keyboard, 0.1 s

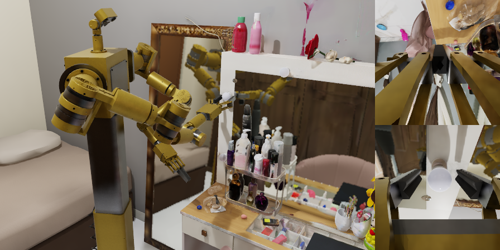R 206 462 1681, 58 -19 79, -80 8 60, 66. L -3 817 1468, 63 57 -54, 65 0 76, 0. Camera 1104, 0 34 94, 100 0 0

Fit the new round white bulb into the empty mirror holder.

R> a7 f1 s9
